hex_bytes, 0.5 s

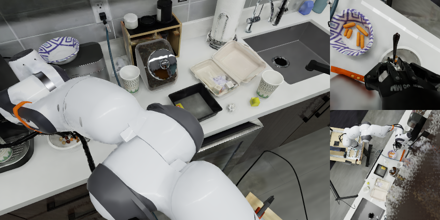R -335 714 409, 16 98 -14, -64 0 -77, 33. Camera 758, 0 81 59, 100 0 0

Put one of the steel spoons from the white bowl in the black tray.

8148078007F27FF7FAFFF
